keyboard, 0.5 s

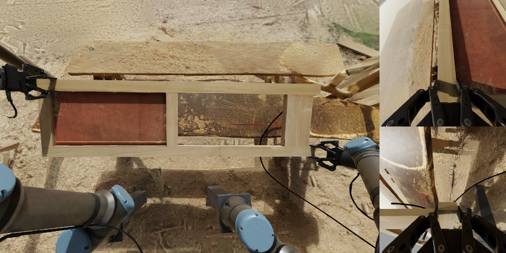R 624 759 69, -51 81 30, 0 35 -94, 50. L -571 645 341, 50 81 30, 0 35 -94, 50. Camera 834, 3 97 24, 100 -3 0

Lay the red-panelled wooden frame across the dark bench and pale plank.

R> d6 r6 w114 k11 q1 x40 L> d4 f53 w116 k12 q1 x40
